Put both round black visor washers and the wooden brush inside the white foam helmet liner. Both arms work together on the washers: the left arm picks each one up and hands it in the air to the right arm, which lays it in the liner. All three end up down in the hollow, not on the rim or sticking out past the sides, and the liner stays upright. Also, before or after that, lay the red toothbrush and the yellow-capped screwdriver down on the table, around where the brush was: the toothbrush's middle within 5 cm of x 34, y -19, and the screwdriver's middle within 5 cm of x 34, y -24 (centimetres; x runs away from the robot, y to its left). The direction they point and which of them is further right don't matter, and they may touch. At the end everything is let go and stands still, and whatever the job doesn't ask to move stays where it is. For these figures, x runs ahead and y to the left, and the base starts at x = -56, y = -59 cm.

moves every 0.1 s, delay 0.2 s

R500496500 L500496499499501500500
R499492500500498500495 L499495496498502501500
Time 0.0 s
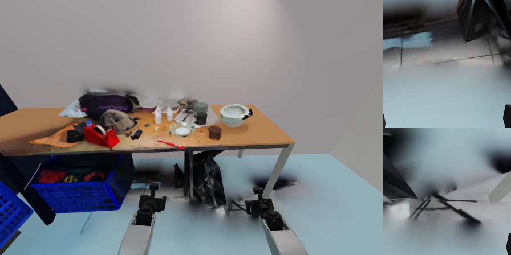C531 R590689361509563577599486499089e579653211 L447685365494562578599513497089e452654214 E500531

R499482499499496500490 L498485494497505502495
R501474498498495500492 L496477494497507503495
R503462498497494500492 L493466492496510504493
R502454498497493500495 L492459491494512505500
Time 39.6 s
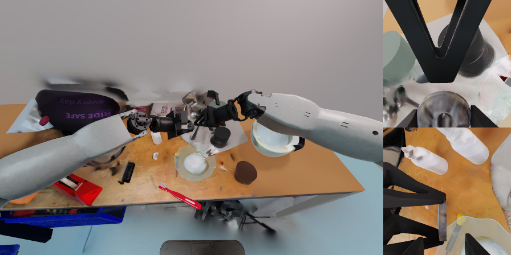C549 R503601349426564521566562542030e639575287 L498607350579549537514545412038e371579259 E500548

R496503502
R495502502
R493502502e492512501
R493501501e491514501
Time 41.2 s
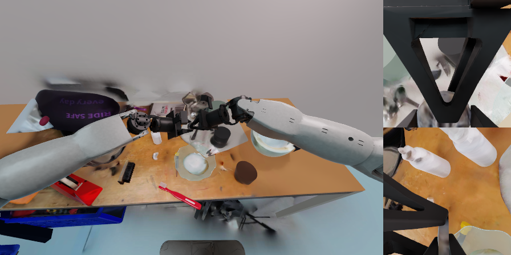C549 R497607349426564520565563541007e633584289 L498607350579549537514545412038e371579259 E500548

R501498501
R501498501
R501498501
R501498501
R501498501
hold
L500499500500500500518
L500498500500500500518
L500498500500500500514
R499498499
R499498499
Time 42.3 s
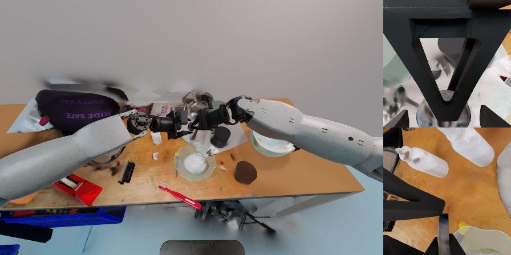C549 R497607349426564521566563541006e633584289 L498607350579549537514545412053e371579259 E500548

R500498500
R500498500
R503496499 L496497498
R506494498 L493495497
R516493498500497499495 L486494497498499501500
R523492498500496498495 L478494498497498502500
R533492500500495496495e518490487 L470495499496496503500
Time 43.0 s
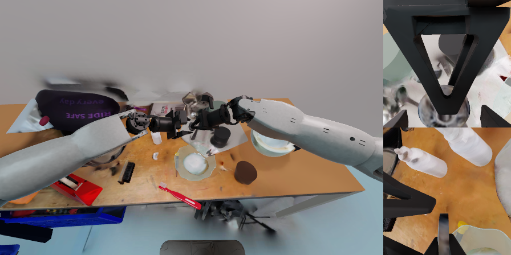C549 R499607349426564521566563541006e635583288 L496606349579549537514545412054e370578258 E500548

R538492501501494496495e520488485 L464497501495495504500
R530495500500495497495 L471497502496496503500
R532500502500495495495 L471499505495495504500
R535499502500493495495 L468502506493493505500
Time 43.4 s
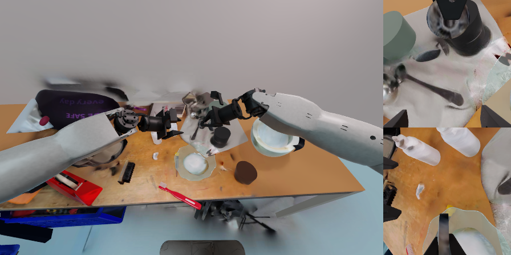C549 R510603349427567515565561546006e641580284 L486606348575554538517540410054e367574253 E500548

R538497503501493495495 L465502507493493505500
R543498506501494494495e520470489 L462503510493492505500
R542499505500493494495e521450493 L462504512492491506500
R544497505501492493495e521431496 L463506512492491506500
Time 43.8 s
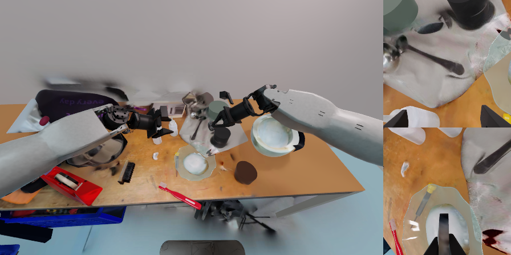C549 R522605349430571508564557552006e646576280 L474607350569561539521534408054e364571249 E500548

R536491507502494495495e516440497 L478502507495495503500e499499496
R544490507502492494495e516432495 L477502507495495503505e499500496
R555492508501490493495e516424492 L471506507493493505505
R564493508501489491495e515419490 L465514506490492506500
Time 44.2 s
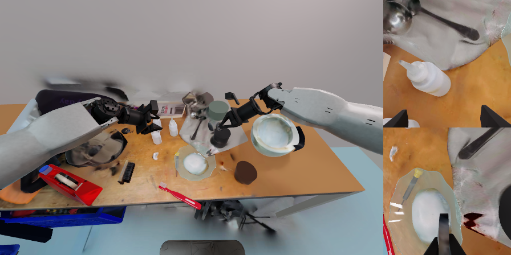C549 R529606349433574504563554555006e650565279 L462607355561568540529528409055e363568247 E500548

R556492507501490493495e512431491 L476507506495495504500
R564491507501489491495e513433487 L476503507495495504500
R573492508501488490495e514438484 L471505508493494505500
R578493509503487491495e514446482 L465504510492492505500
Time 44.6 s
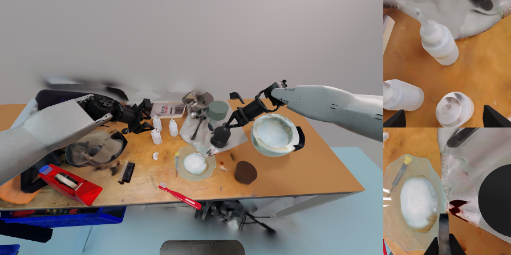C549 R537607350436576500561552560006e653553278 L452611357553575538535521409058e362567246 E500548

R563493509500491491495e509456488 L477499508496494503500
R539495506499496494495e505474493 L493496502498498501500
R528495503498497495495 L488499502496497503500
R528496499498493495495 L475505506493494505500
